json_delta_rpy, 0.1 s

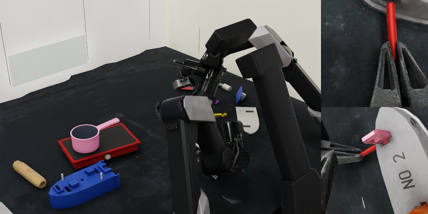R 345 -52 96, -27 73 -62, 72 -28 -64, 93. L 235 -4 26, 73 -33 -60, 3 -86 51, 7. Camera -491 881 843, 64 -60 -49, -68 -73 0

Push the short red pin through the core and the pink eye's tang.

{"right": {"position": {"x": 2.8, "y": 3.2, "z": -2.4}, "rotation": {"roll": -1.3, "pitch": -1.9, "yaw": -0.4}, "grip": 0.57}, "left": {"position": {"x": 0.8, "y": -0.1, "z": 0.6}, "rotation": {"roll": -0.2, "pitch": -0.3, "yaw": 0.4}, "grip": 0.00}}
